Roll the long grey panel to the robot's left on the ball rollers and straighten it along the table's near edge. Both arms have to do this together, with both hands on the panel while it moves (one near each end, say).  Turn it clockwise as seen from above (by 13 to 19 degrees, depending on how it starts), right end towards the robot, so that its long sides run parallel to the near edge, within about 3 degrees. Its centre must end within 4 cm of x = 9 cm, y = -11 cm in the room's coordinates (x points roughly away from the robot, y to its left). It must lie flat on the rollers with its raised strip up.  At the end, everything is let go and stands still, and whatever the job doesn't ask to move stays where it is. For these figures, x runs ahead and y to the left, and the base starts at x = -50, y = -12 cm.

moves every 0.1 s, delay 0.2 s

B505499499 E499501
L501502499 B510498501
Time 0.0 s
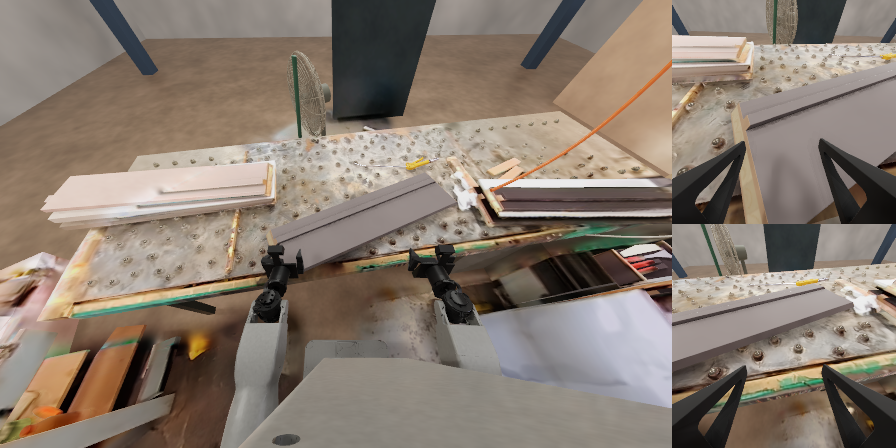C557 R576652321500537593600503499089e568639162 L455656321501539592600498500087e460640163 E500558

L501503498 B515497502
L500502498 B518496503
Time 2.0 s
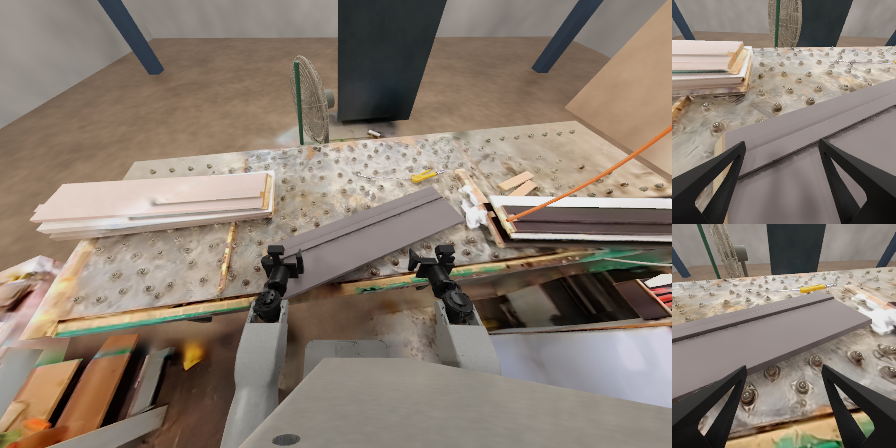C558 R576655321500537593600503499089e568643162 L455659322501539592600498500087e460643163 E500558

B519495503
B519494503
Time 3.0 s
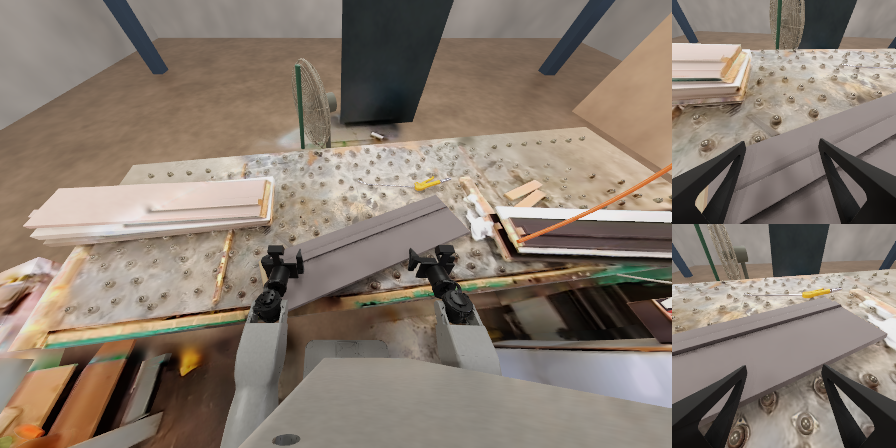C558 R575657323500537593600503499089e567645164 L454661323501539592600498500087e459645165 E500558

B519495504
B519494504
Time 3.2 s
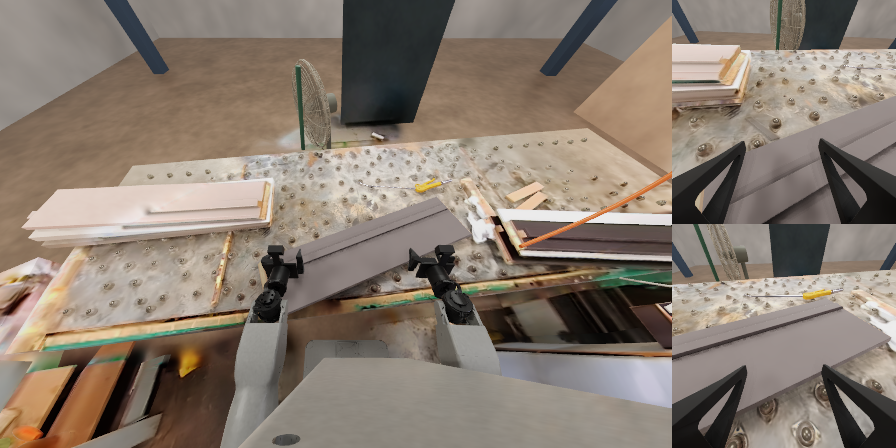C557 R578653324500537593600503499089e571641166 L457657325501539592600498500087e463642166 E500558

B519494503
B519494503
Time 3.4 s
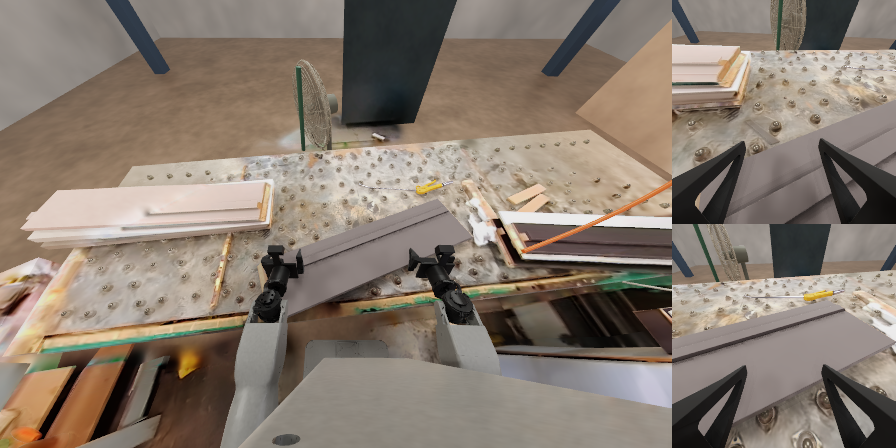C556 R575653324501537593600503498089e566640165 L454656326502539592600498499087e458641167 E500558

B519495503
B519495503
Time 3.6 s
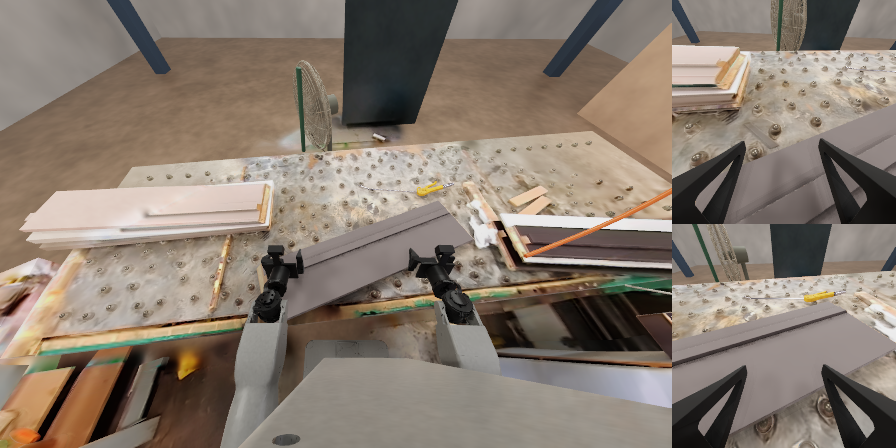C558 R578654323499537593600503500089e571641164 L457657322500539592600498501087e464642164 E500558

B519495504
B519495504
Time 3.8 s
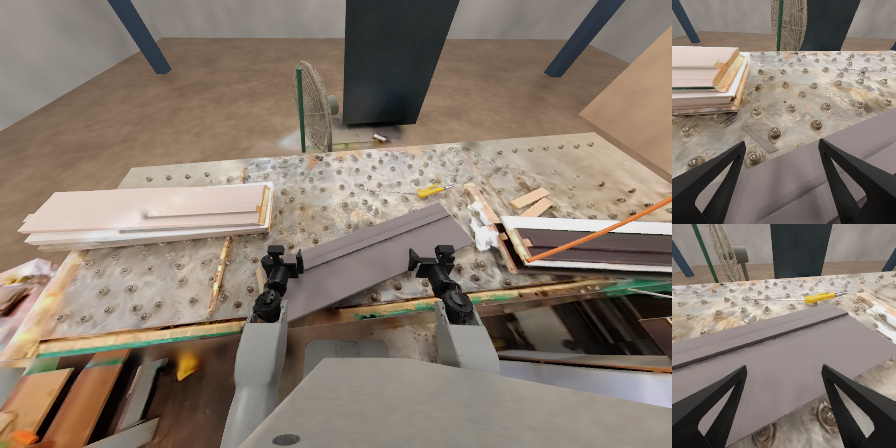C557 R577653324501537593600503498089e568641165 L456657325502539592600498499087e460641166 E500558

B520495504
B520495503
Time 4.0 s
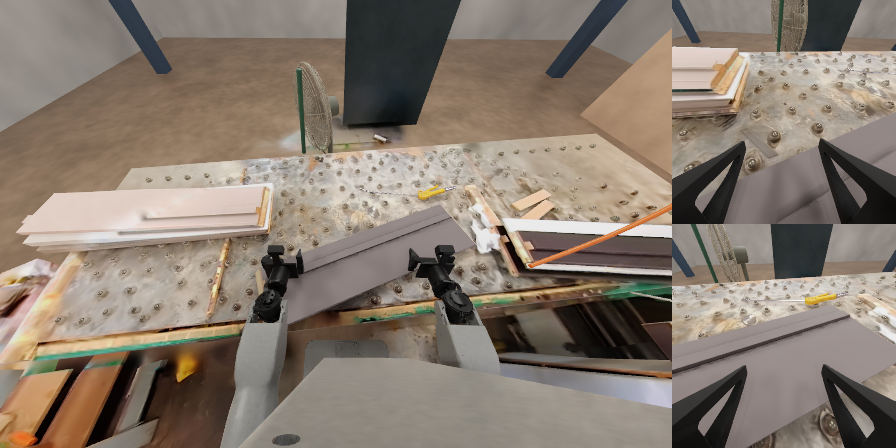C557 R576654323500537593600503499089e567642165 L454658324501539592600498500087e460642166 E500558

B520495503
B519494503
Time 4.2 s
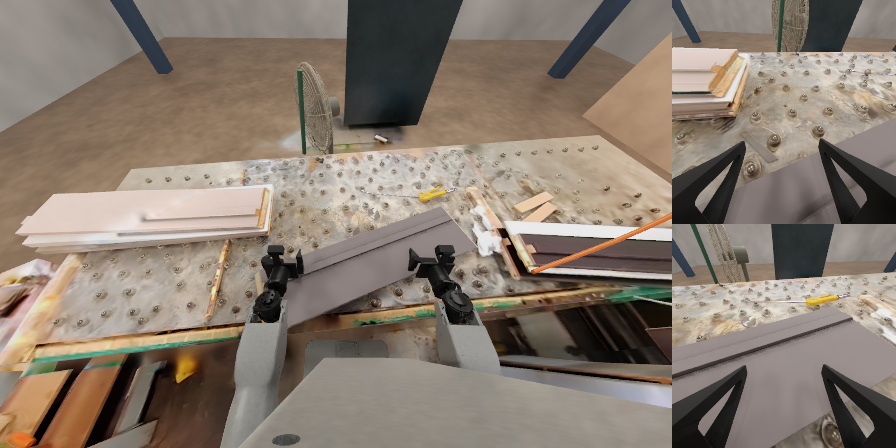C557 R578652325500537593600503499089e570640166 L457656325501539592600498500087e462640167 E500558

B519494503
B519494504
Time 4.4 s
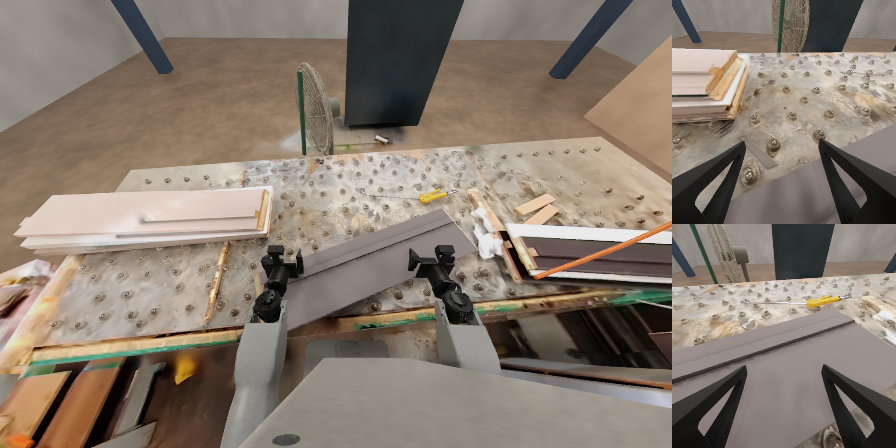C558 R577654322500537593600503498089e569641163 L456657323501539592600498500087e461642165 E500558

B519495504
B514496503
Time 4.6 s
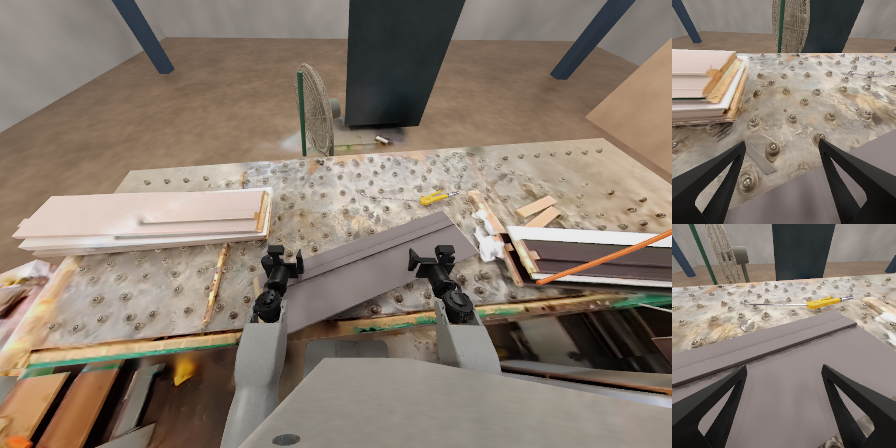C557 R578652323499537593600503499089e571640164 L457656323500539592600498501087e463641164 E500558

B510497501
B505498500
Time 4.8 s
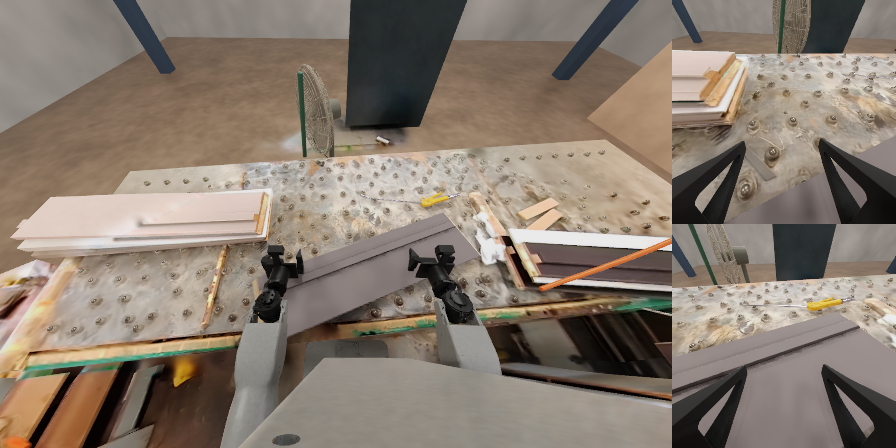C557 R577654321501537593600503498089e568642163 L456658323502539592600498499087e460642164 E500558

hold
hold
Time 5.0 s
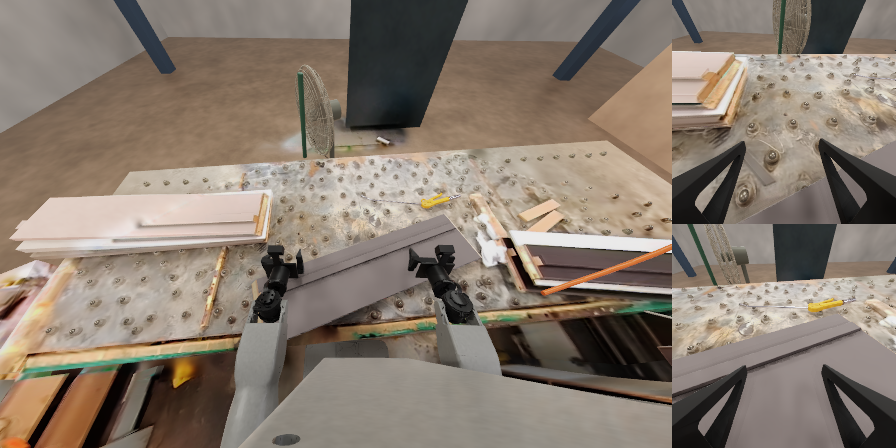C558 R577653324499537593600503500089e570640165 L456656323500539592600498501087e463641165 E500558

hold
hold
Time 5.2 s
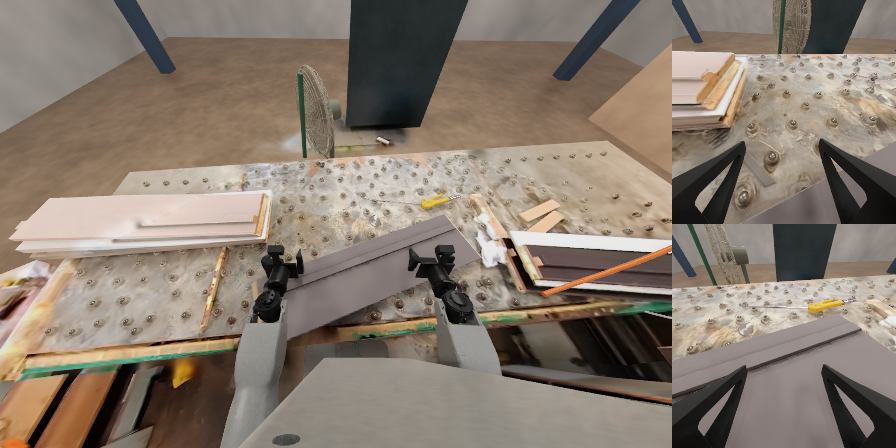C558 R577653324499537593600503500089e570640165 L455656323500539592600498501087e463641164 E500558

R501501502499495500476 L500500497499503500479
R503501504498491500476 L501499495498506500479
R507501507497486499487 L501499492497509501488
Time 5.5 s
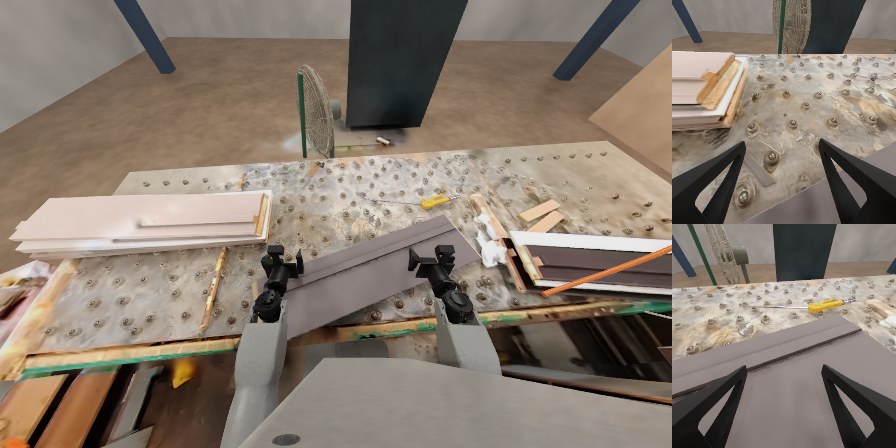C558 R576653324498537593600503501083e571640165 L456656323501540592600498500083e462641164 E500558

R510501509497483498500 L499498491497511501500
R508501510496480498500 L501498490496512501500
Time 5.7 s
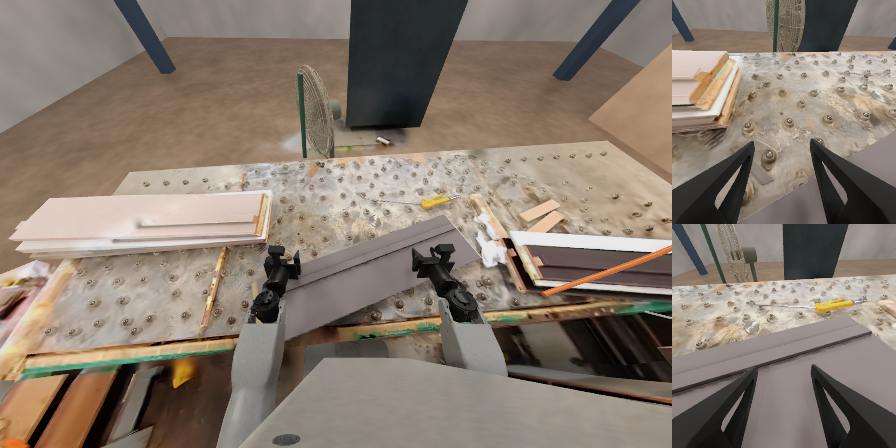C558 R577653325488539591599504511063e579641167 L457656321507542591600498494066e458640163 E500558

R510501510496481497500 L500498490496512502500
R509501510496481497500 L501498490497512502500
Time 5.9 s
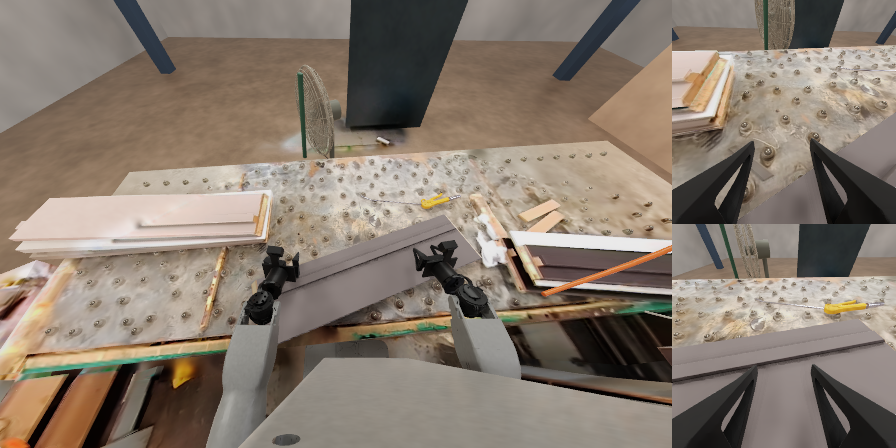C558 R578653326475541588597504525063e589641170 L457656320514544589599497485066e452639163 E500558

R510501510497481497500 L500498490497512502500
R511501510497481496500 L500499490496512502500
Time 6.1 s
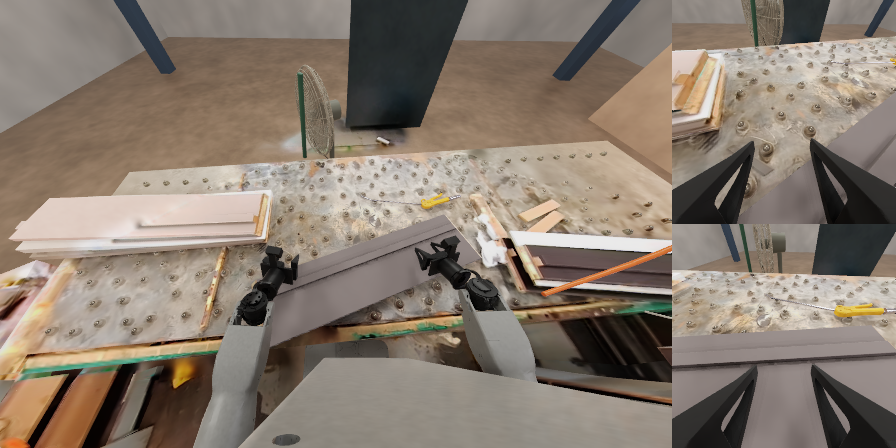C558 R578653327467543584594504535063e597640174 L458655318520546587598498479066e447638162 E500558

R511501510497481496500 L501498490496512502500
R510499511498481496500 L501498490497512502500
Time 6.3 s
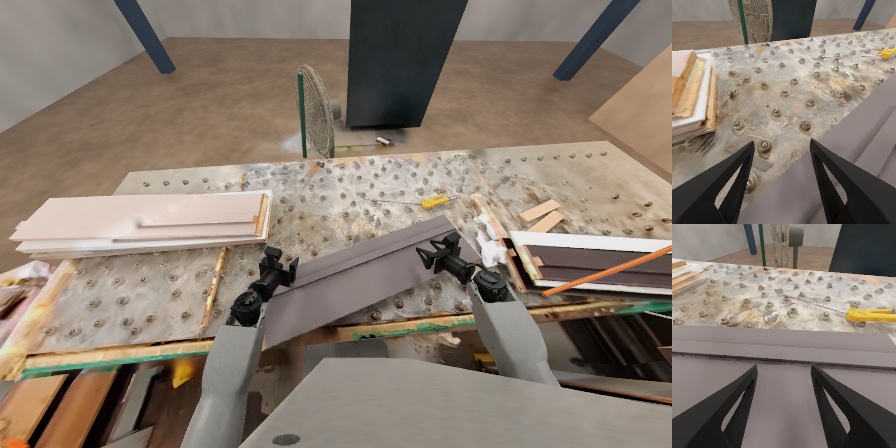C558 R580654329454547575586505550063e610638180 L458655316528549583595498469066e439637162 E500558

R510499511498481496500 L501498490497512502500
R509500511498481496500 L500499490496512503500
